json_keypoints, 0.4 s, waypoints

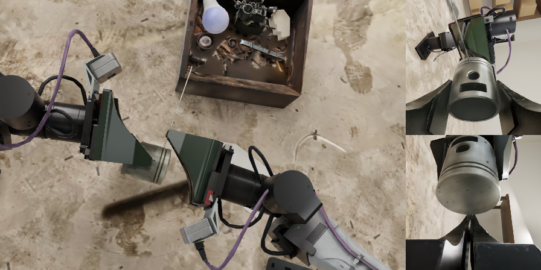R 150 -10 281, 0 100 0, 6 0 100, 1. L 110 23 284, 20 -98 2, -18 -2 98, 57. Camera 11 3 866, 27 -9 -96, 30 -94 17
{"right": {"points": [149.8, -130.3, 281.0, 149.4, -10.3, 270.5, 150.7, -10.3, 291.8]}, "left": {"points": [86.1, 141.0, 281.5, 103.4, 22.8, 321.7, 117.1, 24.1, 246.0]}}

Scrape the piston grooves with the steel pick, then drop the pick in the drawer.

{"right": {"points": [146.8, -129.7, 266.3, 141.0, -9.7, 257.7, 149.6, -9.7, 275.8]}, "left": {"points": [90.0, 142.7, 284.4, 98.6, 25.7, 315.3, 119.4, 25.0, 286.6]}}
